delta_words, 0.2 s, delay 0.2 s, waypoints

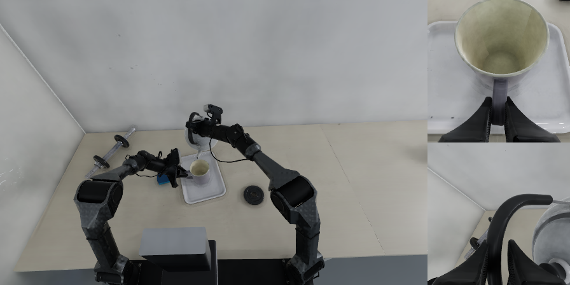R -108 586 560, -77 32 55, 59 69 42, 20. L -159 808 466, 62 77 17, 26 1 -97, 12. Camera 887, -2 78 62, 100 3 0

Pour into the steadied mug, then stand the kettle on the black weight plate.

R right 11 up 29 away 46 tipnear 12 tipleft 5 close 13 L right 0 tipaway 0 close 3
